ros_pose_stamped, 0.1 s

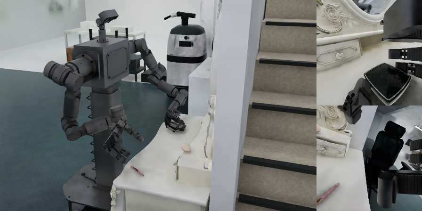R 364 -427 186, 94 1 -34, 9 95 29, 124, tips -61 -28 152, -103 -170 146, -78 -190 142, -6 -90 64. L 404 241 33, 83 -4 -55, 4 -99 13, 59, tips -57 75 134, -73 155 130, -39 153 127, -11 105 32. Camera 942 -1679 892, -32 88 -34, 94 34 0
right_pose: {position: {x: 0.3644, y: -0.4273, z: 0.1865}, orientation: {x: 0.122, y: 0.808, z: 0.094, w: 0.569}}
right_gripper: {position: 0.1240}
right_thumb: {thumb_x: -0.0605, thumb_y: -0.0284, thumb_z: 0.1519}
right_index: {index_x: -0.1029, index_y: -0.1696, index_z: 0.1460}
right_middle: {middle_x: -0.0785, middle_y: -0.1901, middle_z: 0.1423}
right_ring: {ring_x: -0.0056, ring_y: -0.0900, ring_z: 0.0637}
left_pose: {position: {x: 0.4038, y: 0.2408, z: 0.0328}, orientation: {x: 0.879, y: 0.046, z: 0.472, w: 0.048}}
left_gripper: {position: 0.0594}
left_thumb: {thumb_x: -0.0567, thumb_y: 0.0753, thumb_z: 0.1338}
left_index: {index_x: -0.0734, index_y: 0.1545, index_z: 0.1296}
left_middle: {middle_x: -0.0387, middle_y: 0.1532, middle_z: 0.1270}
left_ring: {ring_x: -0.0110, ring_y: 0.1047, ring_z: 0.0325}

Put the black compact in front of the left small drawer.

right_pose: {position: {x: 0.3644, y: -0.4271, z: 0.1863}, orientation: {x: 0.122, y: 0.808, z: 0.094, w: 0.568}}
right_middle: {middle_x: -0.0786, middle_y: -0.1902, middle_z: 0.1422}
left_pose: {position: {x: 0.4036, y: 0.2409, z: 0.0285}, orientation: {x: 0.880, y: 0.046, z: 0.470, w: 0.047}}
left_gripper: {position: 0.0573}
left_thumb: {thumb_x: -0.0569, thumb_y: 0.0745, thumb_z: 0.1343}
left_index: {index_x: -0.0732, index_y: 0.1540, index_z: 0.1295}
left_middle: {middle_x: -0.0386, middle_y: 0.1527, middle_z: 0.1269}
left_ring: {ring_x: -0.0111, ring_y: 0.1047, ring_z: 0.0323}
